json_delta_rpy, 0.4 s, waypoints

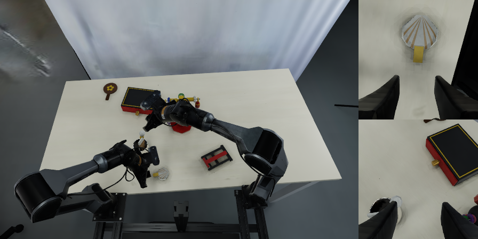R 288 96 246, 44 51 -74, 75 -67 -2, 45. L 114 135 87, 4 -24 -97, -98 -22 1, 35. Camera -161 4 934, 53 -2 -85, -5 -100 -1

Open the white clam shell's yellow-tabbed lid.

{"right": {"position": {"x": -0.3, "y": 0.0, "z": 0.1}, "rotation": {"roll": 0.0, "pitch": 0.0, "yaw": 0.1}, "grip": 0.44}, "left": {"position": {"x": -0.8, "y": -7.2, "z": -8.3}, "rotation": {"roll": 2.1, "pitch": -0.2, "yaw": -3.8}, "grip": 0.36}}
